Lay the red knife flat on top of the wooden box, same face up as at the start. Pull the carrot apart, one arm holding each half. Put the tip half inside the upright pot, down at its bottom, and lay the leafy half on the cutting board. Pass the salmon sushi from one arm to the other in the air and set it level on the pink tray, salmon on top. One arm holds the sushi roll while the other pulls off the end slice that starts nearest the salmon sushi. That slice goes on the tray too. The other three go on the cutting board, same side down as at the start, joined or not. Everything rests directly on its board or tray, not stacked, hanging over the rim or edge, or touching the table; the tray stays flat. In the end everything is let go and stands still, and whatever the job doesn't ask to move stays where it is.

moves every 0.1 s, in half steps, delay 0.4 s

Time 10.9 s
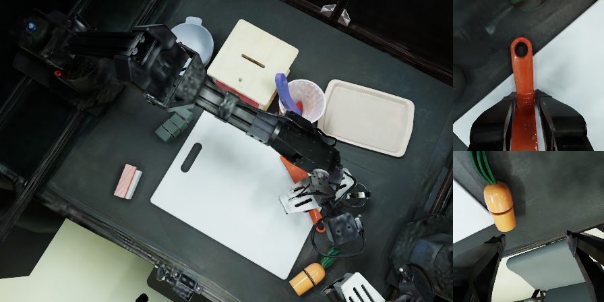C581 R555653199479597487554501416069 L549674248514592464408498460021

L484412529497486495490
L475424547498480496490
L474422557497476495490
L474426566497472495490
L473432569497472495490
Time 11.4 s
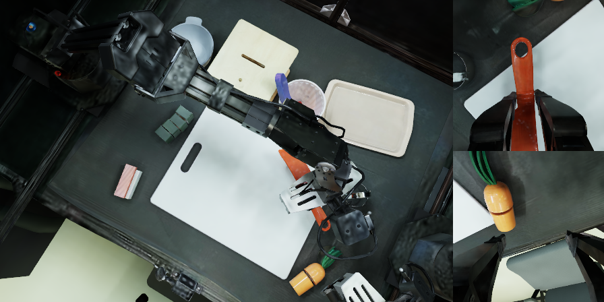C581 R555653199479597487554501416069 L546660250515592465411498455021

L471434570499472494490
L479450550499480494490
L476452549498480496490
L473452555498476496490
L470444568498472496490
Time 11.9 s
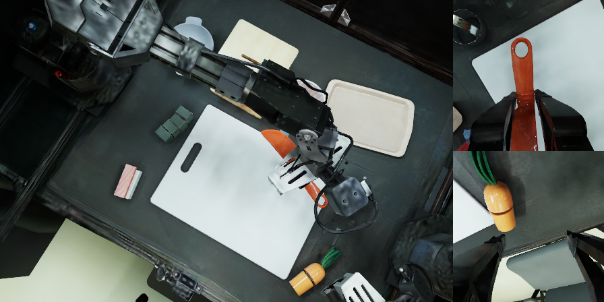C581 R555653199479597487554501416069 L540649264523592468421499439020

L480454551500480496490
L478456552500480496490
L473456555500476496490
L467448565498472496490
L478458552498480496490
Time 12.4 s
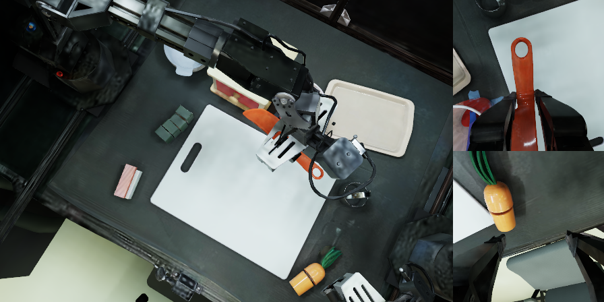C581 R555653199479597487554501416069 L534641275529592473432499427020

L479460554500480496490
L472460558501476497490
L466454568501472497490
L475464552499480498490
L474468553500480500490
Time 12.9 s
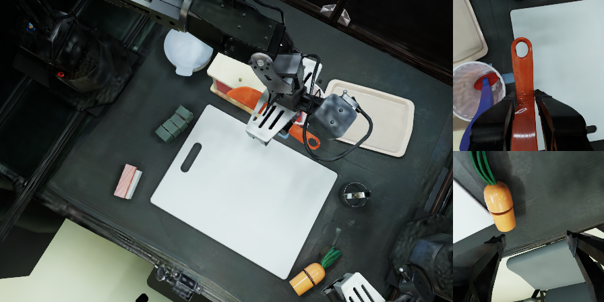C581 R555653199479597487554501416069 L529634286534591478444500417020

L470464559500476500490
L466458568502472499490
L476470553502480499490
L478478557502478499490
L476482565502470499490
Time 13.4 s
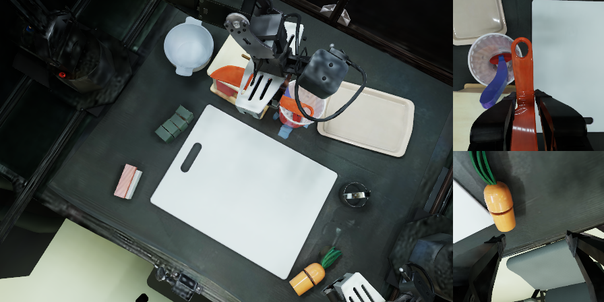C581 R555653199479597487554501416069 L523627298538591484460500408020

L477484564502470499490
L486504568500468500490
L495524573502464499490
L500524555502472499490
L507536544502476499490
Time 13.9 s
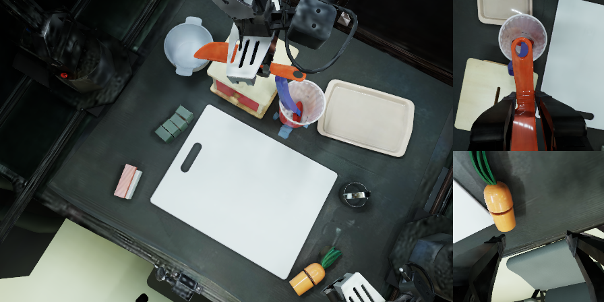C581 R555653199479597487554501416069 L518621311542591492479501402020

L514554540502474499490
L519564540502474499490
R492502527502496499500 L519576540501476502490
R485504549502494499500 L517576532501480502490
R480502560500496500500 L516570526501484502490
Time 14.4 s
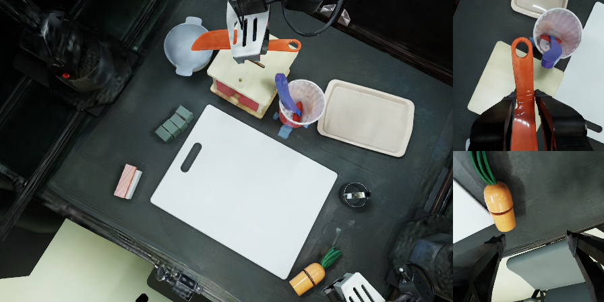C581 R555653199479597487554501416069 L518627322543590501500501400020

R481498542 L508548516504490503490
R483504527 L504540512502494504490
R486510521 L501540506
R485512524499500503500 L501542506
R489512522 L501538506501496502490
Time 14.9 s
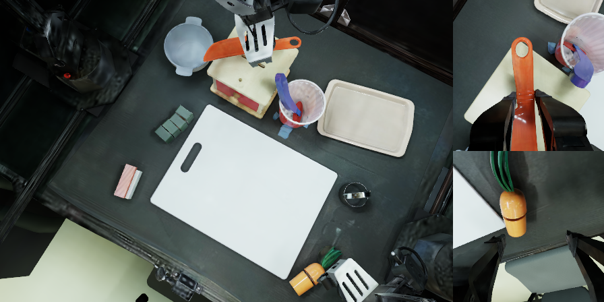C581 R553654206481597487558501418069 L521639328543590508514501401020

R491512518 L501532506
R496510514 L500526504
R498512510 L500524504
R501514506 L500524504
R503518505 L498526505
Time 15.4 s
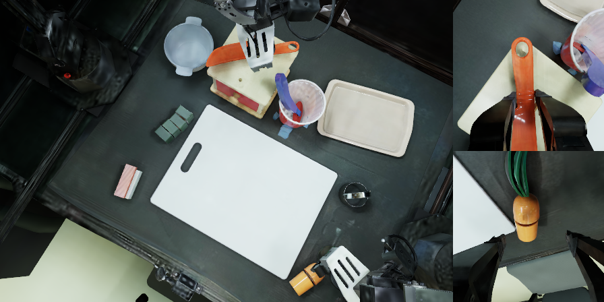C581 R551657210480597486559500419069 L522645328543590508516502401020

R503518505 L498524505
R503512505 L498520505
R503506505 L499514503
R505504504 L499512503
R503504505 L499510503
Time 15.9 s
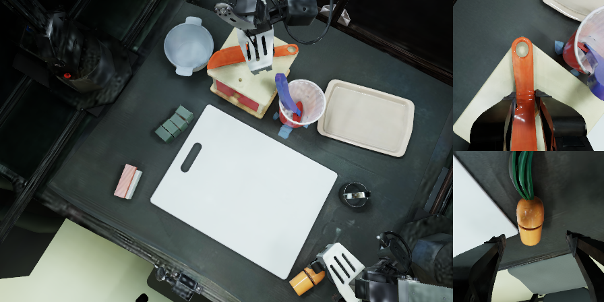C581 R551659210480597486559500419069 L522648328543590508516502401020

R503502505 L499510503
R503502505 L499510503
R503502505 L499510503
R503502505 L499508503
R503502505 L498506501
R503502505 L498506501
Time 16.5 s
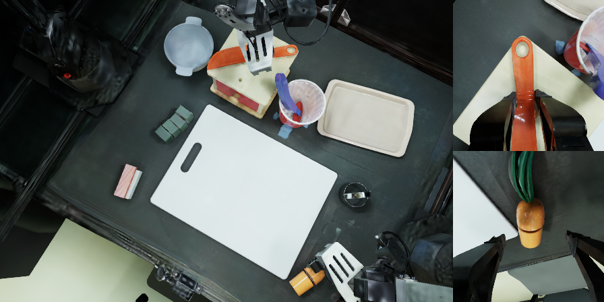C581 R551660210480597486559500419069 L522649328543590509516502401020

R503502505 L498506501
L498506501
L498506501
L498506501
L498506501
L498506501
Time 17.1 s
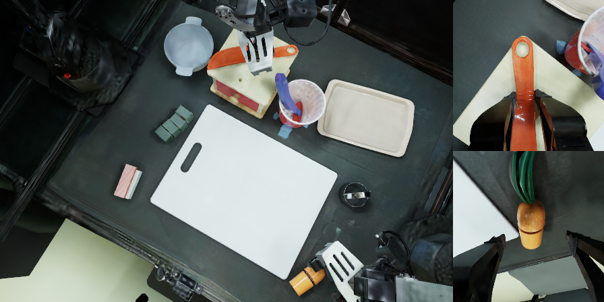C581 R551660211480597486558500419069 L522649329543590509516502401020

L498506501
L498506501
R493516499501496502500 L498506501
R489534497 L498506501
R489532497 L498506501
R495532496501498497500 L498506501
R498530496 L498506501
R500530496 L498506501
R500526496 L498506501
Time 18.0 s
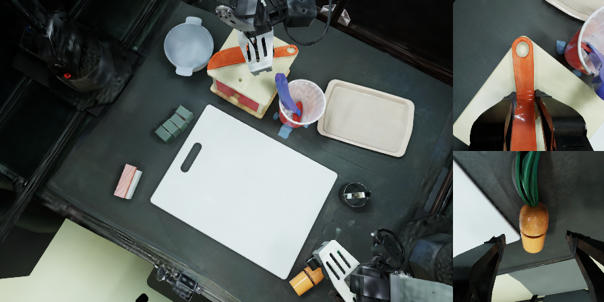C581 R549664211479597486559501419069 L522649329543590509517502401020

R502524495 L498506501
R502518495 L498506501
R502518495 L498506501
R503518494 L499504503
R503520494 L499504503
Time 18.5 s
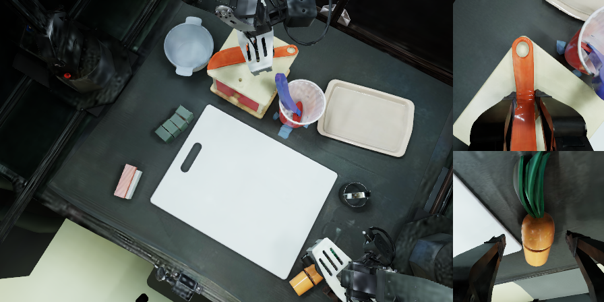C581 R549669211480597486559501420069 L522649329543590509517502401020

R502514495500496500460 L498504501
R503508494500496500460 L498506501
R503504494500498500460 L498506501
R503504496499498498462 L498506501
R504504495499498498463 L498506501
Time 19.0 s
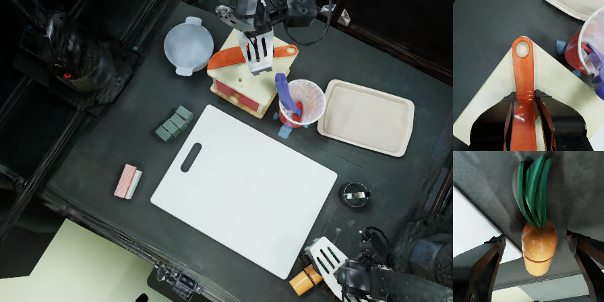C581 R549672211480597486560501420055 L522649329543590509517502401020

R504504495499500498463 L498506501
R504504495 L498504501
R504504495 L499504503
R504504495 L498504501
R504504495 L498504501
